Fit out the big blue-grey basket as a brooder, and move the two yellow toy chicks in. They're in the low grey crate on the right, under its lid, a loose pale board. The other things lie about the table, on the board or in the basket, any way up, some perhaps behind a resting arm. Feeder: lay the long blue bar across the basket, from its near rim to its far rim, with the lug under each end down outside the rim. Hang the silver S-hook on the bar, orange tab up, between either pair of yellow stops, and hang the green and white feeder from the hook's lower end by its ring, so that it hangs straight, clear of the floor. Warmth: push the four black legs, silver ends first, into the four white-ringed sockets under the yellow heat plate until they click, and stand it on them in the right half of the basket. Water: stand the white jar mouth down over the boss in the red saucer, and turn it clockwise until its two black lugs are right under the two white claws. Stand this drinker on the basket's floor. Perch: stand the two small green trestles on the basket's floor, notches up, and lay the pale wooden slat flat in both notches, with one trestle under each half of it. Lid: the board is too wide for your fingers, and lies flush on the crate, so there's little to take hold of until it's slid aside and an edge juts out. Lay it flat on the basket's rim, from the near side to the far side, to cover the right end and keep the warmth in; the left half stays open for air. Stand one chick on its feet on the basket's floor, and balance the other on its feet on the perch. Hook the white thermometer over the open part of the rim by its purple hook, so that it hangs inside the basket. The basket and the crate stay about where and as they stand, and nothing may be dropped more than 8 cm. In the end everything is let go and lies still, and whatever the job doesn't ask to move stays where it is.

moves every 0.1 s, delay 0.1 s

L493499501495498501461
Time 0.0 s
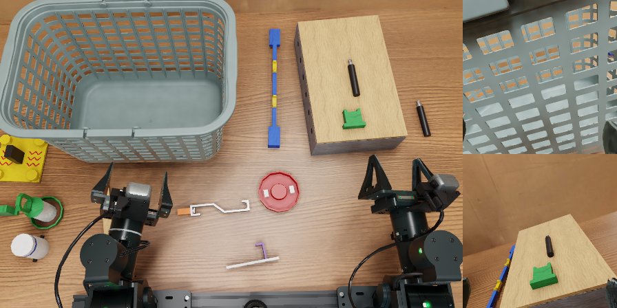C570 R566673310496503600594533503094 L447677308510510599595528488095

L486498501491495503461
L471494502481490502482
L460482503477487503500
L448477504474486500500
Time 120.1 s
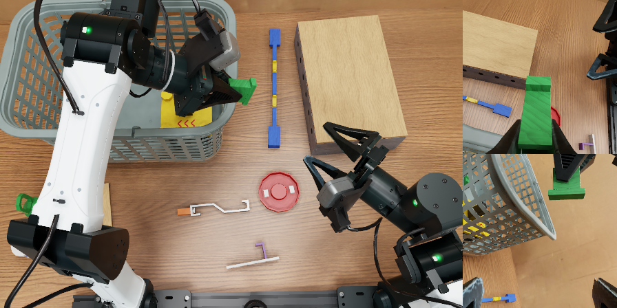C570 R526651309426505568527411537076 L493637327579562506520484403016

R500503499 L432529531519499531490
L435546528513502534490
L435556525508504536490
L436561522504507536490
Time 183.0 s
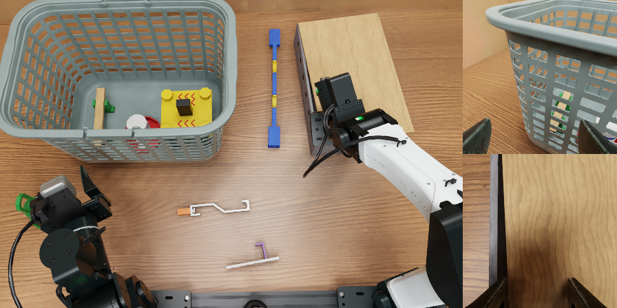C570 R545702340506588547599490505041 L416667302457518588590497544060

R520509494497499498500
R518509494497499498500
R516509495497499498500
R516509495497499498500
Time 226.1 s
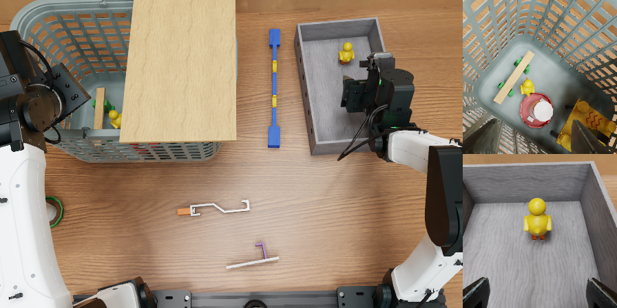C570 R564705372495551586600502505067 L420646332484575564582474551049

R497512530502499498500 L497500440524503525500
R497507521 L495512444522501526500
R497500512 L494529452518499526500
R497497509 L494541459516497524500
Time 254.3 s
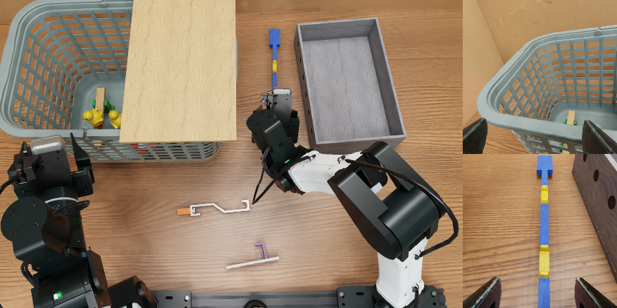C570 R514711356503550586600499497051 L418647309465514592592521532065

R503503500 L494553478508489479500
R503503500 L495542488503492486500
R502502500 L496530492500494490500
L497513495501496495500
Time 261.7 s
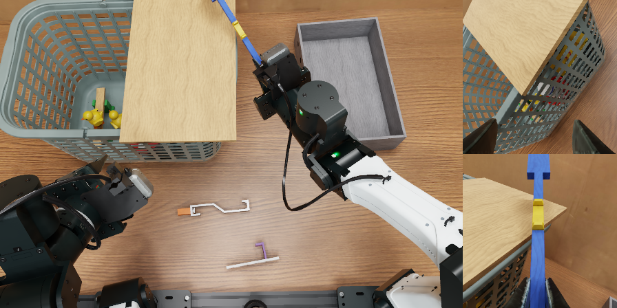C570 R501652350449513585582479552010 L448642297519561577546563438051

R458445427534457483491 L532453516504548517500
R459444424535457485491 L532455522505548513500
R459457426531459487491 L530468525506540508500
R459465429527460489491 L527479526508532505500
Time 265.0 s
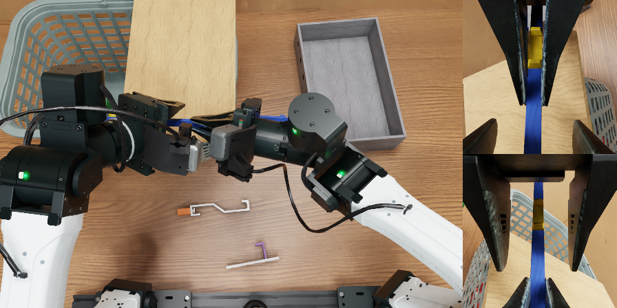C570 R477639313405510528514433573010 L473638315552567553485568428051

L496502503499496501500
L497502503499497501500
L498502502
L499501502
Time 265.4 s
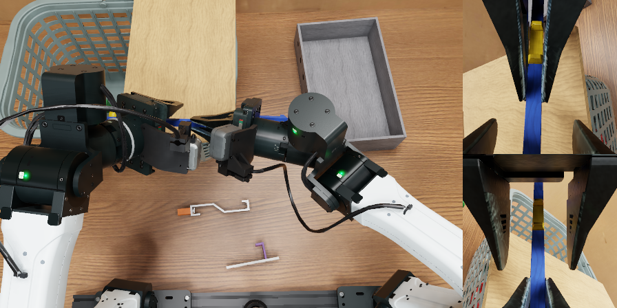C570 R477639313405510528514433573010 L472638315550568554486567428051

hold
hold
L500500501500500500460
L500499500500500500460
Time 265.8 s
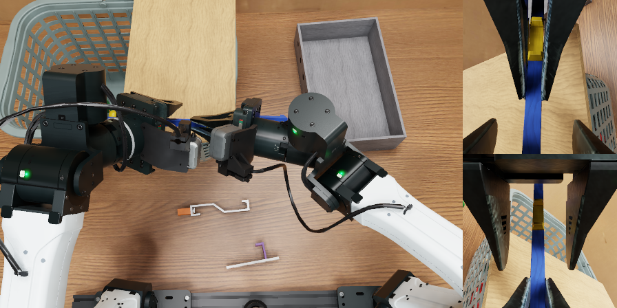C570 R477639313405510528514433573010 L471639316549569554486567427041

L500499500500500500470
L500500499500500500488
L500500499500500500491
L500500499500501500491
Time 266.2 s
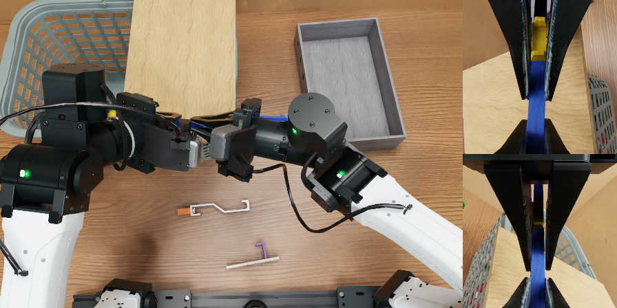C570 R476639313404510528514433573010 L471638316549568554487567427010

L500500499500501500491
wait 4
R501500500500501499530
R501500500500501499530
R500500500500501500521
R500502499
R501503499
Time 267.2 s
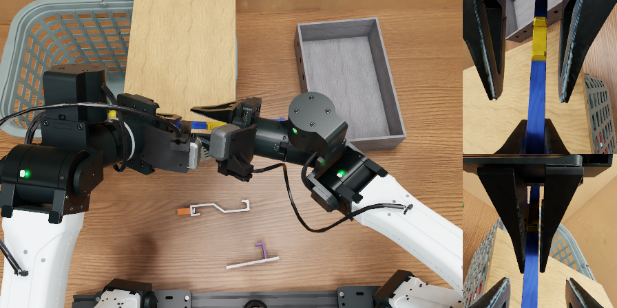C570 R476638313404509528515433572038 L471639315549569554486567427010

R500503499
R508504497
R517506495499500499500
R531504491498501499500 L500498501
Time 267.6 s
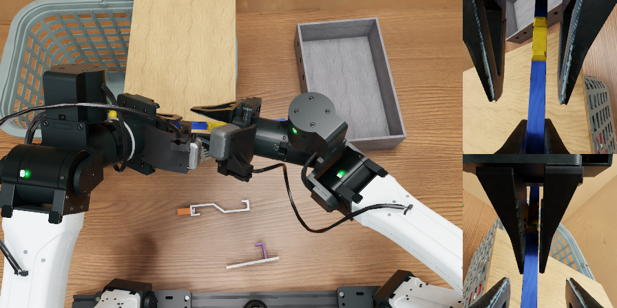C570 R477637313405509528515432572038 L472639315549569553486567427010

R542505488498502498500 L500498500
R553505487495505500500 L497493500500498499491
R559505486493508501500 L494488500499497498491
R565513491489515502500 L488482504497491494491
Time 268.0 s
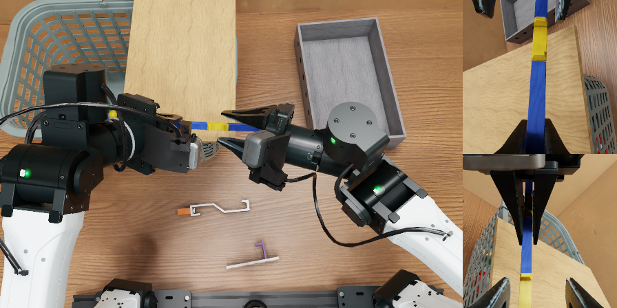C570 R491635310406509534520434572038 L472639315549569553486566426010

R567518497486520503500 L482479510495484490491
R567529503481525505500 L476481519492474485491
R567536507478529506500 L472484526490467482491
R566544508476533509500 L470490528488462480491
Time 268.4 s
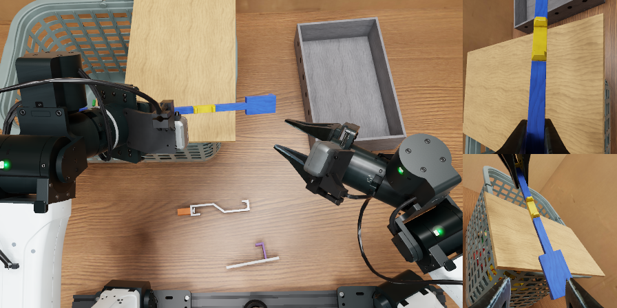C570 R513637307416510553539443573038 L466634319546568557504563422010

R566546508476535511500 L469493529488458480491
R567548507476538515500 L467496528487456479491
R569548507477540517500 L465498528488454479491
R571547507481542519500 L464499529489453478491
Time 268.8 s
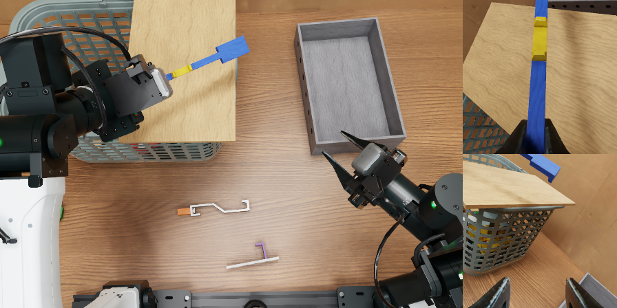C570 R534648307439515578570464562038 L458633329537567564544548424010

R572544507485544520500 L464501528490453478491
R573544506489544520500 L462501529492453477491
R575540505493544518500 L460502529493452477491
R574538504495543515500 L457506532495453477491
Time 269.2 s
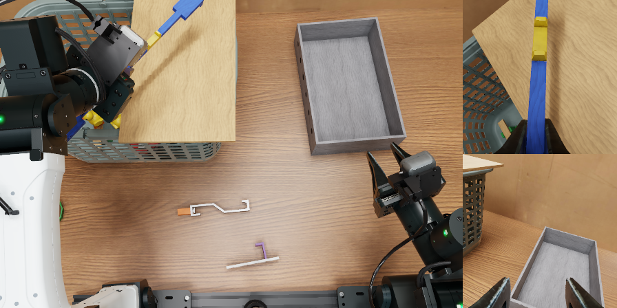C570 R559658308480515597597488521038 L448636339521569570584524451010

R571536502497540512500 L455509535496454478491
R556530500498532508500 L457521531496460482491
R543525498498524505500 L461531526495465486491
R526518498498515503500 L472533515496475491491
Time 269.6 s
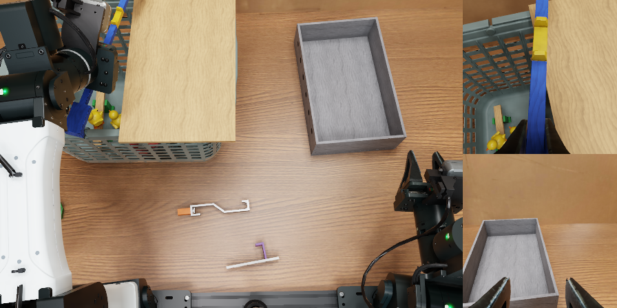C570 R575664309511515598599497489038 L439640350509568573598507481010

R516515499497509502500 L480535506495483494491
R509514499497505501500 L487528500496489497491
R507514500497503501500 L490521499498492499491
R506514500497502501500 L491513498498494501491
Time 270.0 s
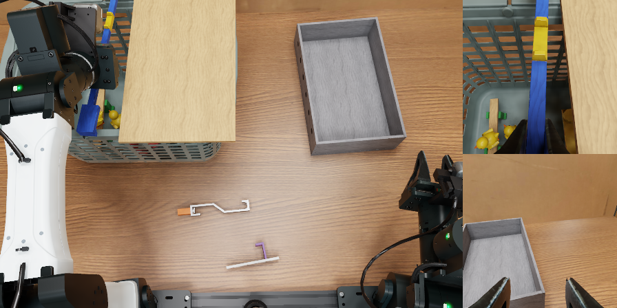C570 R579665308519515597598499481038 L436649353505570571600499494010

R504514500497502501500 L491507497499494501491
R501511501 L491502497499495502491
R500507501 L492502497499495502491
R500504500 L492502497499495502491
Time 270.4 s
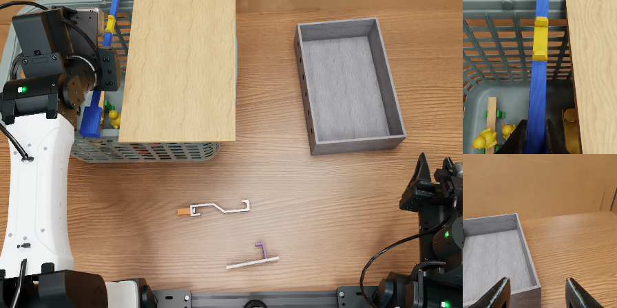C570 R581668308521517596598500479038 L435651353504570571600499495010

R500502500 L492502497499495502491
L493502497499496501491
L495501497
L497500498
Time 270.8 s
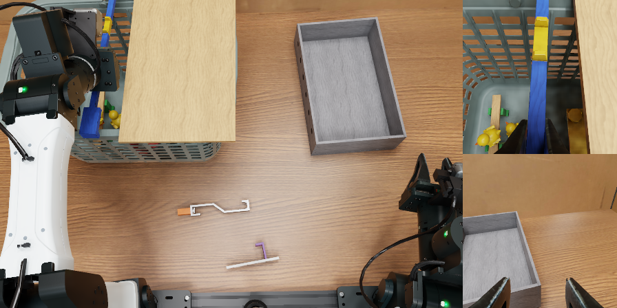C570 R581668308521518596598500479038 L434651353501571571600500498010

L498499498
L499499498
hold
L500499499
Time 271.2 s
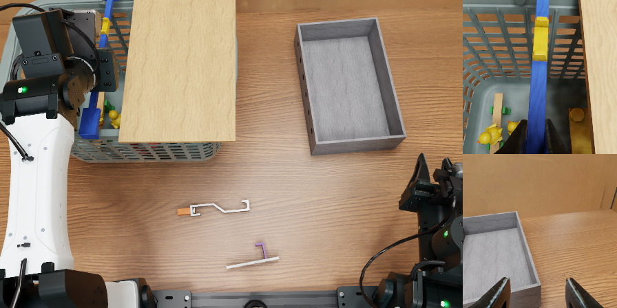C570 R581668308521518596598500479038 L433652353500571570600500499010

L500498499
L501498499
L501498499
hold
hold
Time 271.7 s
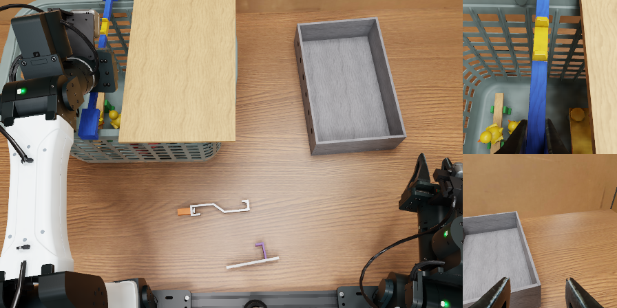C570 R581668308521518596598500479038 L433651352500571570600500500010

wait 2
L501504500501500500491
L501508500
L501510501502499500491
L501510502
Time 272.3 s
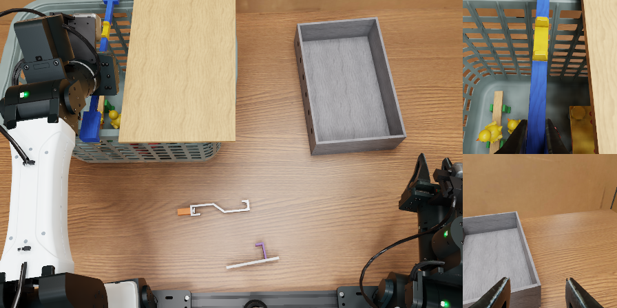C570 R581668308521518596598500479038 L433653352500571570600500500010

L501509501
L501507501
L501503502
L501500502
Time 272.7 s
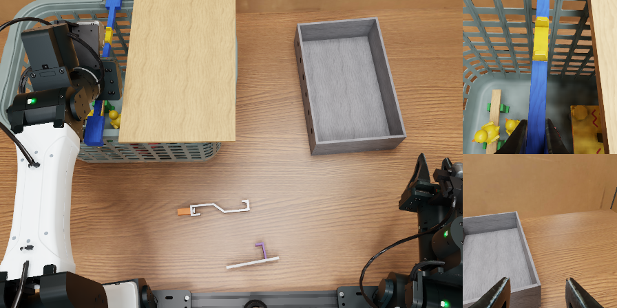C570 R581668308521518596598500479038 L433657352500571571600500500010

L500499502
L500499502
L501499502
L501499502
hold
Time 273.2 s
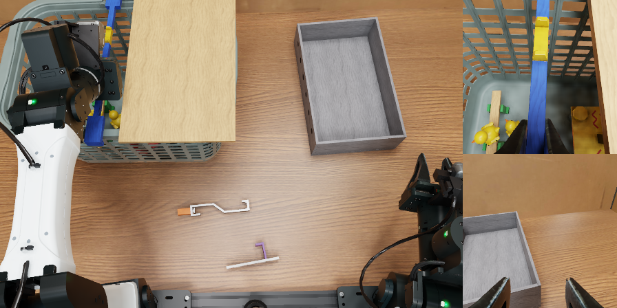C570 R581668308521518596598500479038 L433657352500570571600500500010

hold
hold
L500500501500500500529
L500500500500500500529
L500501500500500500520
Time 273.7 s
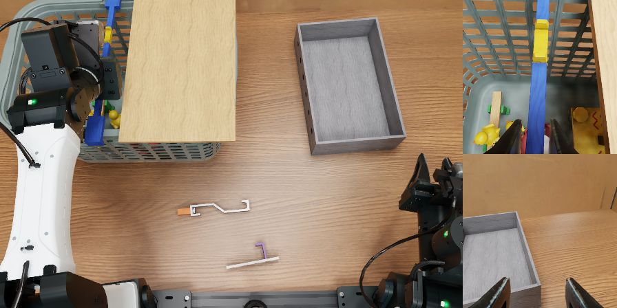C570 R581668308521518596598500479038 L433657352500570572600500501028

hold
hold
hold
R491499505497494497506 L500493496
R483499509495489495506 L500486493501500500500
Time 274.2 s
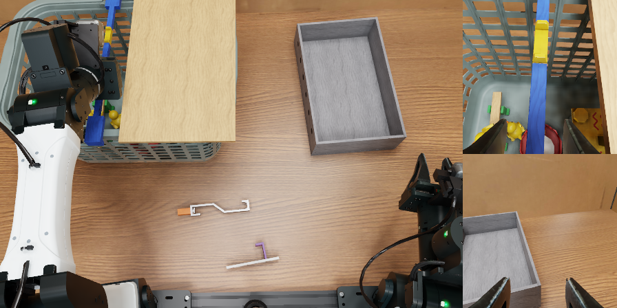C570 R581668308521518596598500479040 L433657352500570572600500501038

R466506515488478491500 L500475484503501501500
R452507519485470488500 L500464478505502501500
R439509519484462485500 L499462466509501502500
R433513517484458485500 L496464460512500503500
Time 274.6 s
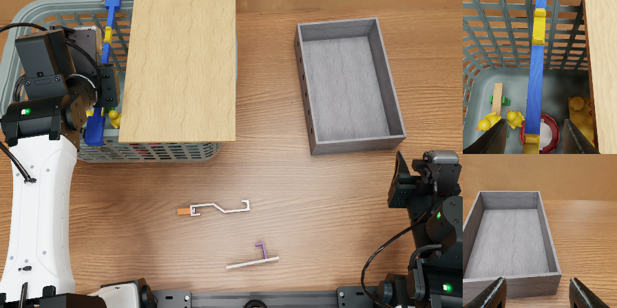C570 R571674313504533594600492499043 L433652346499570572600500501038

R429515511486455485500 L495473448516497503500
R427514507488453486500 L493482444517495502500
R426515500490451488500 L489493440518491502500
R426516496492451490500 L486499440519488502500
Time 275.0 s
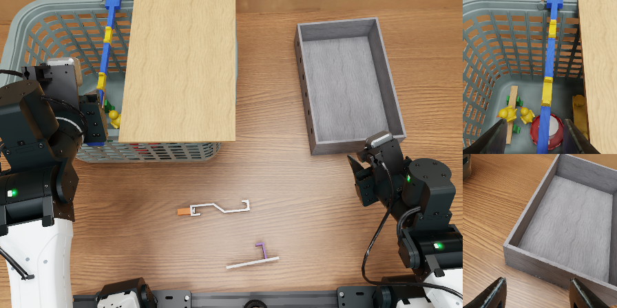C570 R548686316466557575585484550043 L430642325490550586600503509038

R426519489493450492500 L484512443519485501500
R427518485494450494500 L481520447519483500500
R429518479494451497500 L478535459515482500500
R431520474494451499500 L476547470512482499500
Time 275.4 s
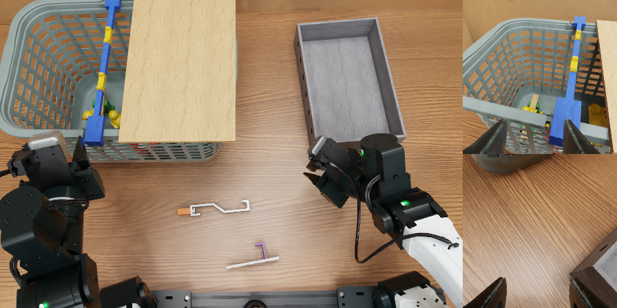C570 R529696312445569547555488583043 L426644307476528593597502524038

R435522468495453502500 L476555485507485498500
R439523465495455504500 L477555494504487498500
R446522469496463505500 L483545500501491498500
R452519475498470507500 L487534500500493498500
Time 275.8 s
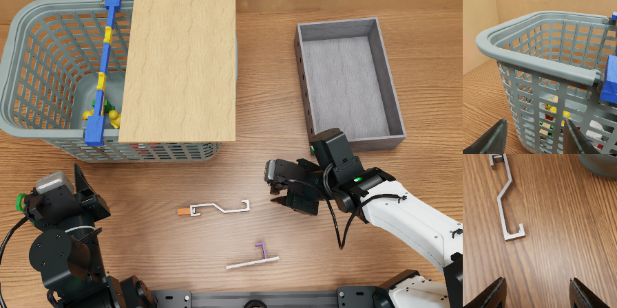C570 R511708301434575510513498599043 L419661302462518591592498539038

R464512484500481506500 L491517499500495499500
R475508490500489505500 L494508499500497500500
R484500496500494504500 L496502499
R490498497499496503500 L497502499
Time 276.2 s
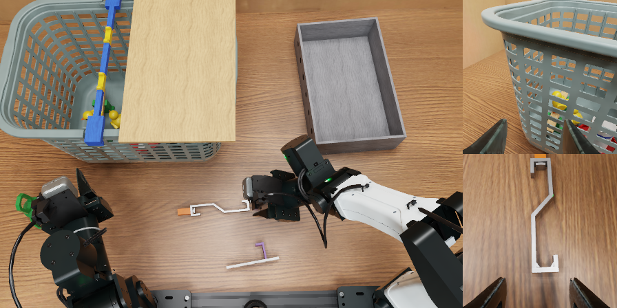C570 R502714297432573498495499600043 L417667302458517589590497543038

R492497498498497503500 L498502500
R492497498498497503500 L498502500
R492497498498497503500 L498502500
R492497498499497503500 L499502500
R492496499499497503500 L500502501
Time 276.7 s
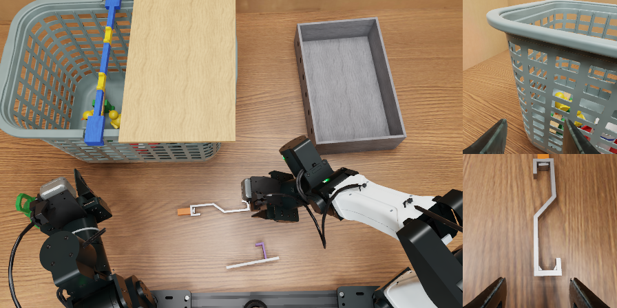C570 R501715296431573496494500600043 L416667302457517589590497544038

R494495501500498502500 L500502501
R497497501 L501502501
L501502501
hold
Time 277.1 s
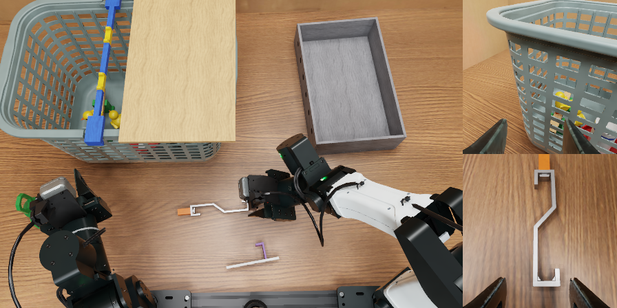C570 R500714296430571495492500600043 L416667302457517589590497544038

hold
hold
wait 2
R498506497
R495512495499500499500
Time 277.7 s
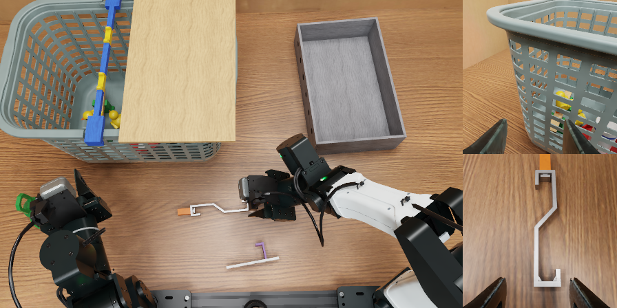C570 R499714296430571494492500600043 L416667302457517589590497544038

R490518494
R488523494498502498500
R485522498498503498500
R485520501498504498500
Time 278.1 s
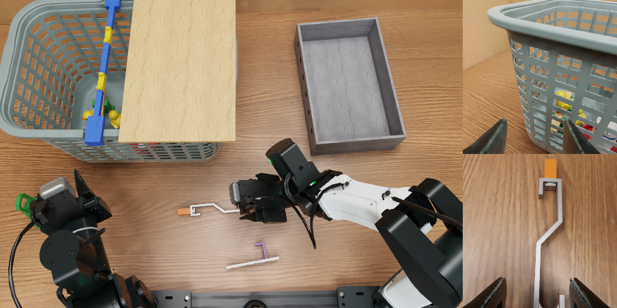C570 R493718295428570493488498599043 L416667302457517588590497544038

R488515503498505498500
R490509506500505499500
R496506505500505499500
R501506503499504498500
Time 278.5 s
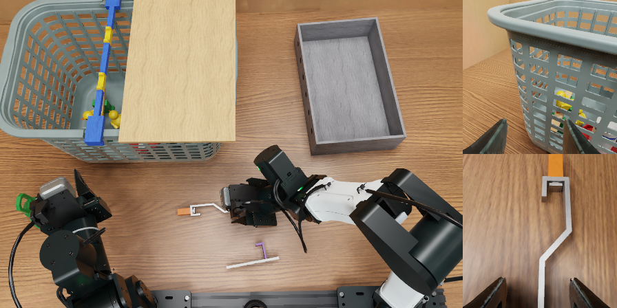C570 R490722294429570493489499599043 L416667302457517588590497544038

R503505502499504498500
R502504502499504498500
R502503502499503498500
R502503502499503499500
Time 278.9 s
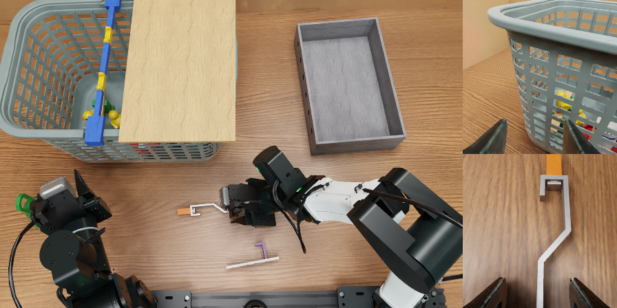C570 R490723294429570493490499599043 L416667302457517588590497544038

R502503503500503499500
R502503502500503499500
R503503502499503499500
R503503500
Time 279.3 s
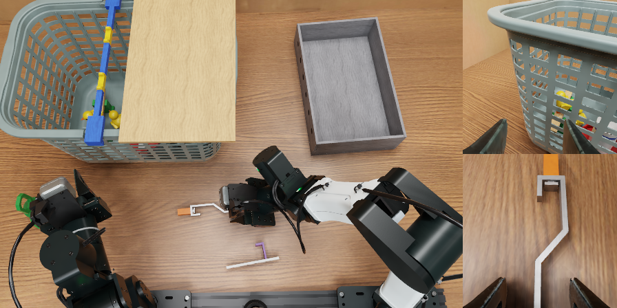C570 R489723295429570494491499600043 L416667302457517588590497544038

R503503500
R503502500
R503502499
R503502499
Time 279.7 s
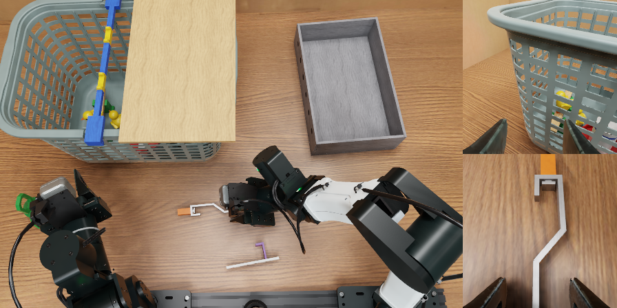C570 R489723295429570495492500600044 L416667302457517589590497544038

R502502499
R502502499
R502502498
R502502498
R502502498
R502500498
R502499498
R502499499
R502499499
R502499498
R502499498
R502499498
R502499498
R501498499
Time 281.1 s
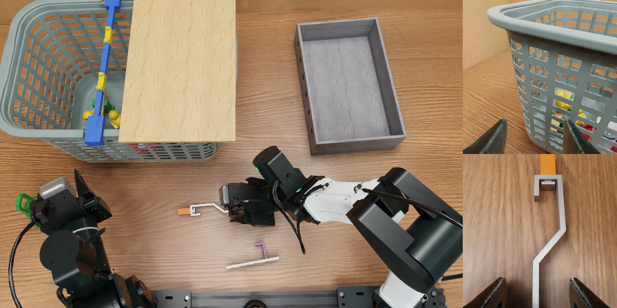C570 R489723295429570495492500600044 L416667302457517589590497544038

hold
hold
hold
R499499501501499500460
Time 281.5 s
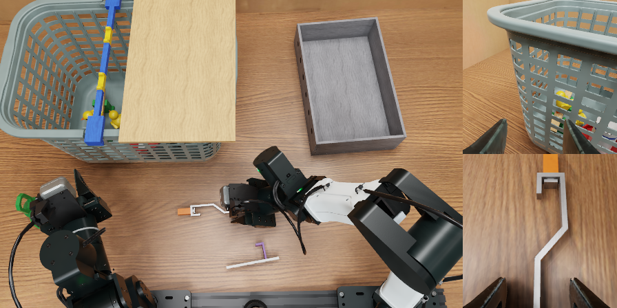C570 R490723294430571494492501600044 L416667302457517589590497544038

R499499501501499500460
R499499501501500500477
R499499501501500500477
R499499502501500500477
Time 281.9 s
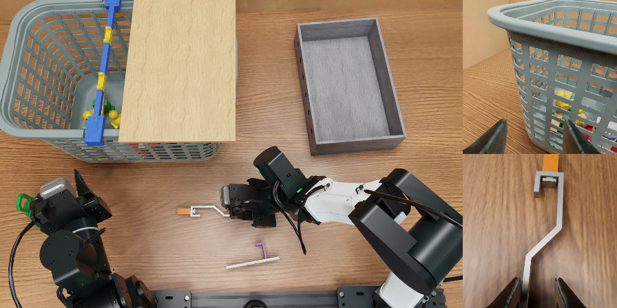C570 R490723294430571494492501600023 L416667302457517589590497544038

R499499502
R499499502
R499499502
R499499502
R499499502
R499499502
R499499502
R499499502
R499499502500500500522
R499499501500500501522
R499499501500500501518
R499499501
R498499501
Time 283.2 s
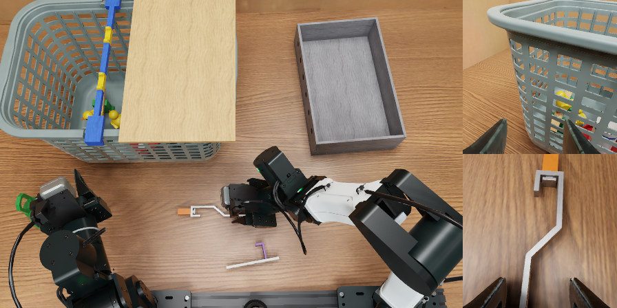C570 R490723294430571494492500600044 L416667302457517589590497544038

R498499501
R505496500
R511494499500499500500
R520484500
R526475501
R521472503502498503500
R513475501502497505500
